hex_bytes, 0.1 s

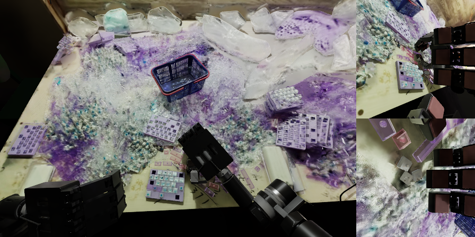R 61 601 231, -82 54 18, 15 -10 98, 18, tips -22 93 159, -33 119 148, -40 128 115, -38 147 90. L -158 468 19, 74 42 -52, -66 35 -66, 31, tips -19 -100 155, -32 -131 149, -39 -149 123, -38 -168 97. Camera 619, 1 85 53, 100 -2 0

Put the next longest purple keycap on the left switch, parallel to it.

85D80A7C2800800800DA0800800800800800800800800800800800800800800800800800800C00800800800800800800800800800800800800
